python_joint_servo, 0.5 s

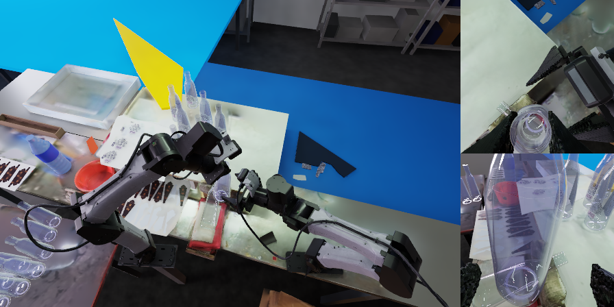R joints 55 57 35 7 -9 -3, 184 0 234, 42 87 -27, 90 -43 1, 94. L joints -57 85 108 -76 -1 0, 194 21 338, 34 -50 -80, -83 -55 -1, 28. Camera -180 -20 960, 57 4 -82, 5 -100 -1
right.servo_j([0.966, 0.998, 0.604, 0.123, -0.163, -0.049])
right.gripper.move(0.094)
left.servo_j([-0.999, 1.486, 1.892, -1.324, -0.014, -0.005])
left.gripper.move(0.028)

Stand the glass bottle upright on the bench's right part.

right.servo_j([0.967, 0.998, 0.604, 0.133, -0.176, -0.044])
left.servo_j([-1.043, 1.495, 1.953, -1.263, 0.002, -0.007])
left.gripper.move(0.000)
